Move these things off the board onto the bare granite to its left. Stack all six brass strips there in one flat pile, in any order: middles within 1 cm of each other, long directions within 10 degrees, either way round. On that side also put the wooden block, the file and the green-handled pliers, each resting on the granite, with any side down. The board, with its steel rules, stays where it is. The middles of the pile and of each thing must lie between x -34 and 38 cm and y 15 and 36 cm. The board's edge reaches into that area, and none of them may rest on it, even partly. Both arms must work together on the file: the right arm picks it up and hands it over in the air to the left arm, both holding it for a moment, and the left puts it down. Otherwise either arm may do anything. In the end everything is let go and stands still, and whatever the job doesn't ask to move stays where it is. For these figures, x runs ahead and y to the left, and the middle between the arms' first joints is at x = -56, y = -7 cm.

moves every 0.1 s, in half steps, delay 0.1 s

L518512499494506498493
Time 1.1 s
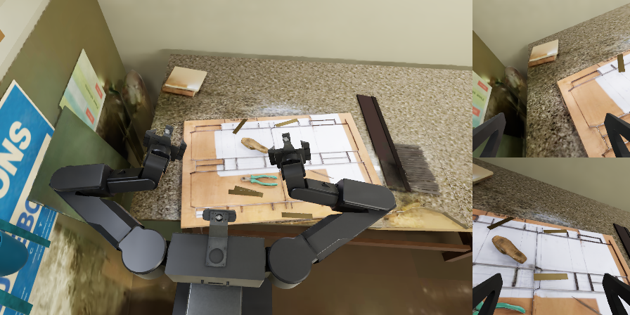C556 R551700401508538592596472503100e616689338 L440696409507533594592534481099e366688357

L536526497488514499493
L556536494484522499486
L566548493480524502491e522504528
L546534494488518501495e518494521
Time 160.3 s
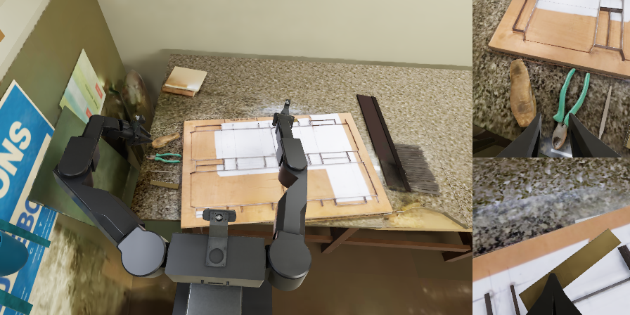C556 R569765487517574565596501473000e558706382 L408740439568570522530501405027e373681363

R502512500502500500500
R500510500e504508498
R492514499502498500500
R492516501
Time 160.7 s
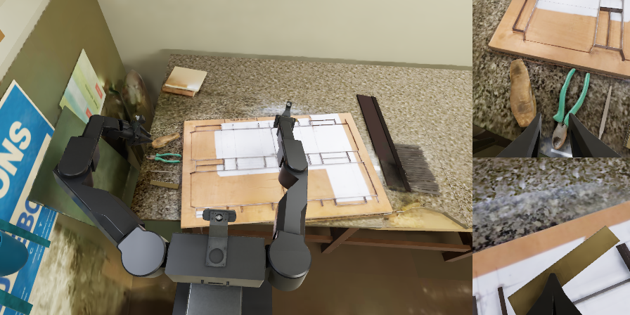C556 R570767487517572567596502473000e559708381 L408740439568570522530501405027e373681363

R492512501
R500510498
R498510496
R496510496
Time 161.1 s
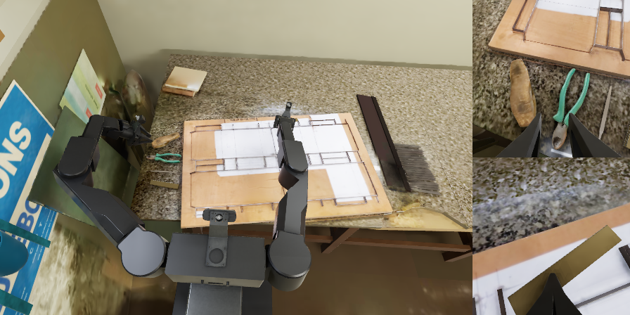C556 R570767487517572567596502473000e559708381 L408740439568570522530501405027e373681363

R494510496
R492510499
R494510498
R494510496
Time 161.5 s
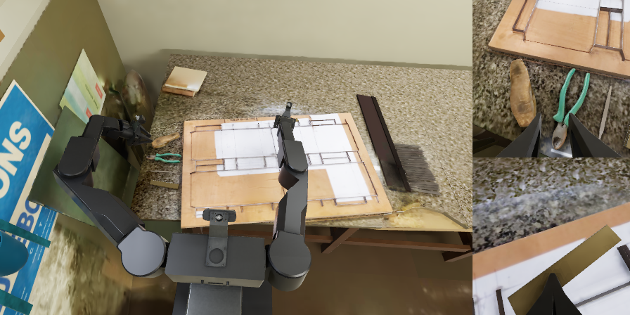C556 R571767487517572567596502473000e559708381 L408740439568570522530501405027e373681363

R494510496
R494510496
R496510496
R496510496
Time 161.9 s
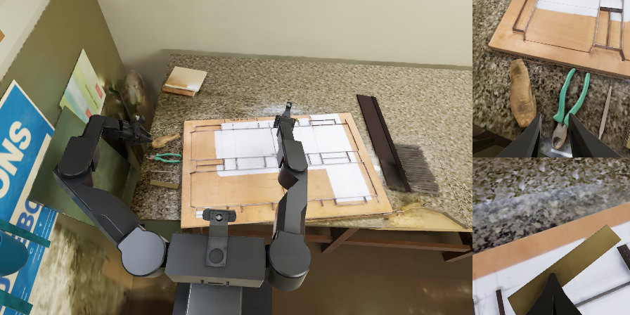C556 R571767487518572567596502472000e559708381 L408740439568570522530501405027e373681363

R498510496
R500510496
R498510496
R498510498
R498510498
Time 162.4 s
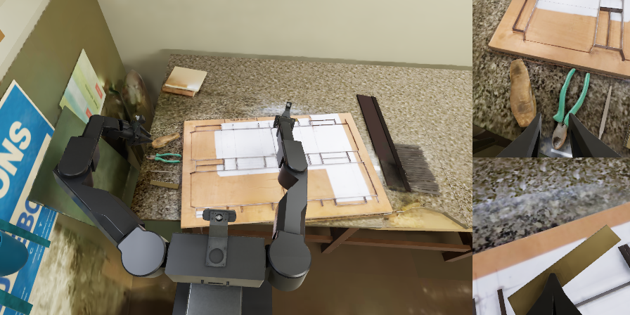C556 R570767487517572567596502473000e559708381 L408740439568570522530501405027e373681363

R502508496
R502508496
R502508496
R502508496
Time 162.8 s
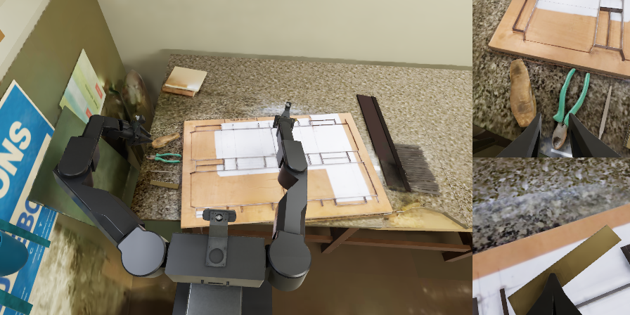C556 R570767487517572567596502473000e559708381 L408740439568570522530501405027e373681363

R500504498
R496498500
R500498500502502500500
R498498502
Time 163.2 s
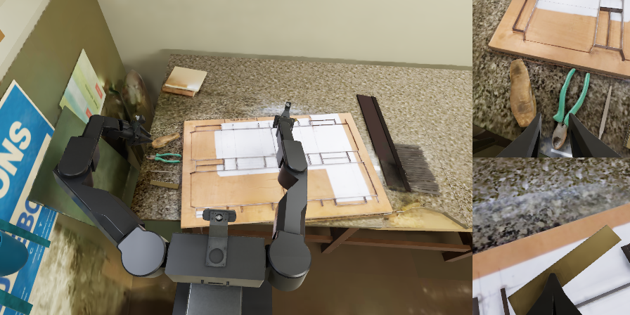C556 R569767487518572567596502472000e559708381 L408740439568570522530501405027e373681363

R494500506506496500500
R495502508506494500500
R496502506506494500500
R496502506506494500500
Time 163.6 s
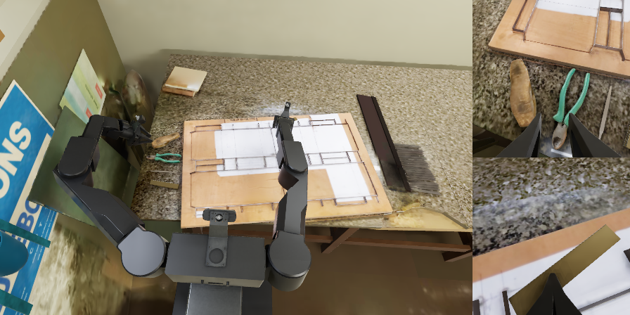C556 R569767489517569570597502475000e559709381 L408740439568570522530501405027e373681363

R496502506506494500500
R494502506508494499500
R494502506508494497500
R492504507508492499500
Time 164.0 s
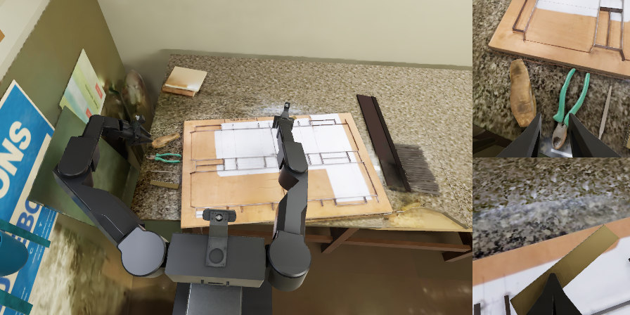C556 R568766490514564575598502480000e560710381 L408740439568570522530501405027e373681363

R492502507508492499500
R494502506506492500500
R494502502504494500500
R496502500
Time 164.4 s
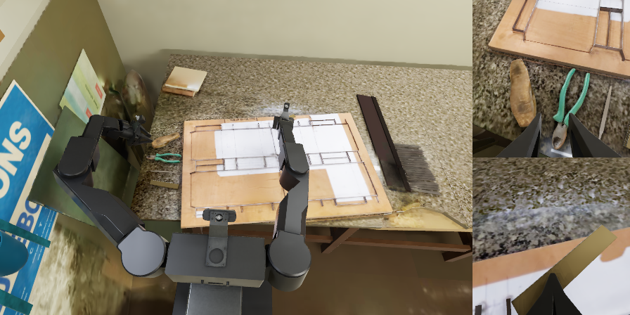C556 R568766491511562578599503484000e561711381 L408740439568570522530501405027e373681363

R496502500
R494502500
R498502500
hold
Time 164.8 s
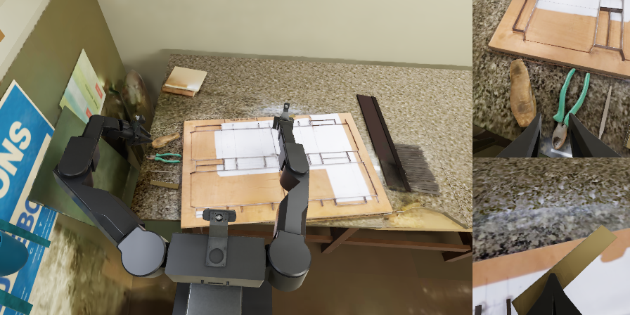C556 R568766491511561578599503484000e561711381 L408740439568570522530501405027e373681363

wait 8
R498498498494500500500
R498494494490500501500
R496494494490500501500
R494494494492500501500
R496494494492500501500
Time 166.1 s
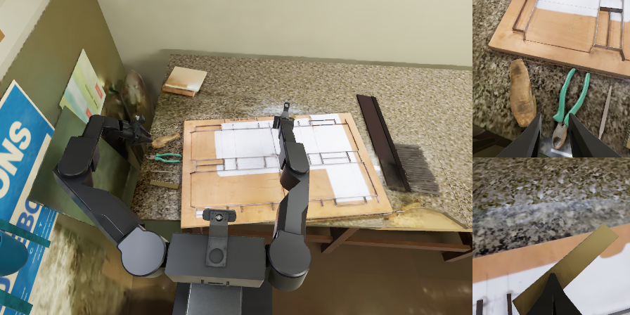C556 R568767490511567574599502483000e561710381 L408740439568570522530501405027e373681363

R496494494492498501500
R498494496492498501500
R498494496492498501500
R498494498
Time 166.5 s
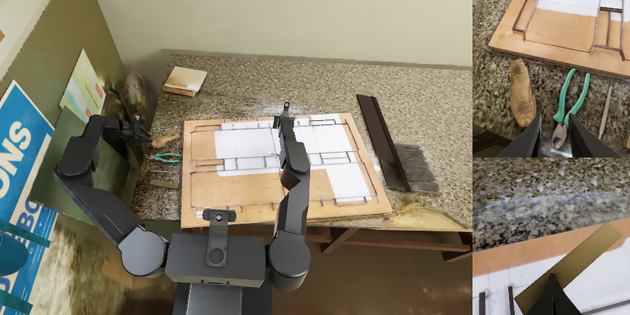C556 R568767488509571570599503484000e561709381 L408740439568570522530501405027e373681363

R496494502
R496494502
R496494502
R496494502
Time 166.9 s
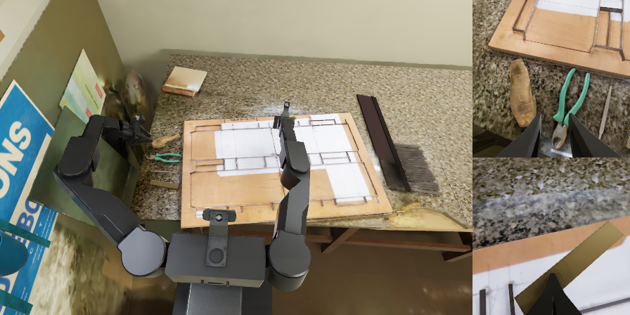C556 R568767488509571569599503484000e561709381 L408740439568570522530501405027e373681363

R498494502
R498494502
R498494502
R498494502
R498494502
R498494502
R498494502
R498494502
R494496502
R490498503500500502500
R488500505504496502500
R487502507506494500500
R490502507506494500500
R490502505506492500500
R490502505506492500500
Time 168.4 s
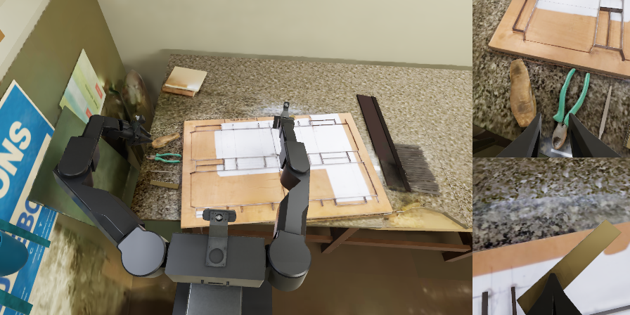C556 R567767489507568573599503488000e561709381 L408740439568570522530501405027e373681363

R490502505506492500500
R488502505506492500500
R490502505506492498500
R492502505508492497500
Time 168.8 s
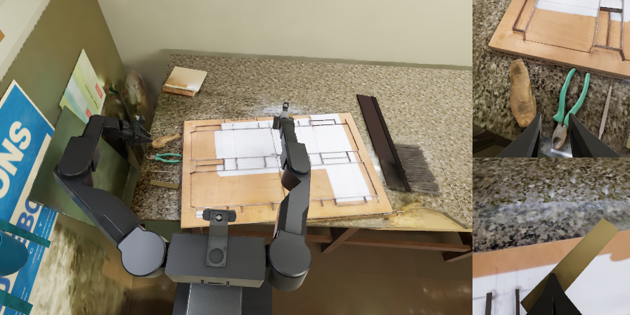C556 R566766490503565576600504493000e562710380 L408740439568570522530501405027e373681363

R494502504508492497500
R496502502504496498500
hold
hold
